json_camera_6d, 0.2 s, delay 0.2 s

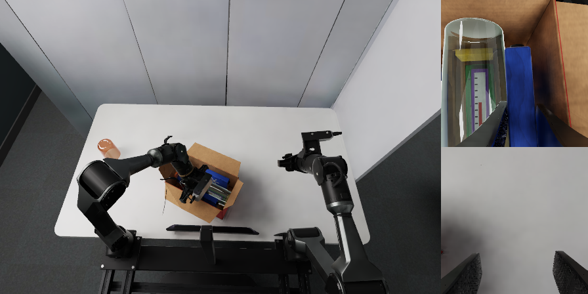R 254 41 809, -2 -4 100, 100 -5 2, 60. L -64 179 917, 38 72 58, -44 69 -57, 21. Camera 978, 0 -51 -86
{"right": {"position": [0.254, 0.041, 0.809], "rotation": [-0.047, -0.998, -0.045, 0.999, -0.048, 0.021], "gripper": 0.060}, "left": {"position": [-0.064, 0.179, 0.917], "rotation": [0.812, 0.035, -0.583, -0.442, 0.689, -0.574], "gripper": 0.021}}

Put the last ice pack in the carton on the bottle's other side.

{"right": {"position": [0.254, 0.041, 0.809], "rotation": [-0.047, -0.998, -0.045, 0.999, -0.048, 0.021], "gripper": 0.060}, "left": {"position": [-0.069, 0.182, 0.922], "rotation": [0.816, 0.043, -0.577, -0.443, 0.687, -0.576], "gripper": 0.010}}
